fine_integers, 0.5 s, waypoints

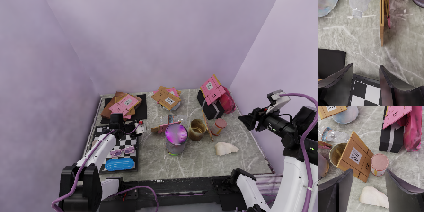R 220 -313 347, 90 26 -34, 28 -96 0, 48. L 316 182 124, 40 -76 -51, -88 -16 -45, 40. Camera -82 72 826, 63 -1 -78, -5 -100 -3
22023,-31286,34691,-24260,-3466,-16993,4762,31602,18154,12408,17256,-18421,13801,3959

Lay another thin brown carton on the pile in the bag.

22036,-31284,34673,-24259,-3456,-16973,4770,30843,14982,11592,16585,-17394,13038,3996
